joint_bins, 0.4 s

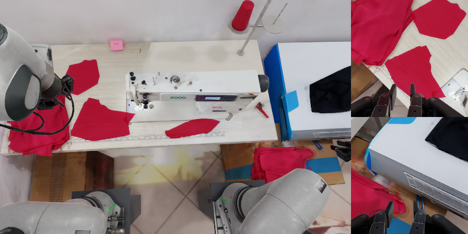R joints 37 -54 -119 -130 -37 143 -84, 201 -742 42, 41 19 -89, 45 -89 2, 36. L joints -7 -32 13 -157 14 129 -49, 369 338 258, 7 8 -99, 71 -70 0, 26. Camera 79 2 926, 31 -5 -95, -6 -100 4

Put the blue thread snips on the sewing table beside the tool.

147 109 107 155 124 130 118 104 128 128 128 128 128 128 128 76
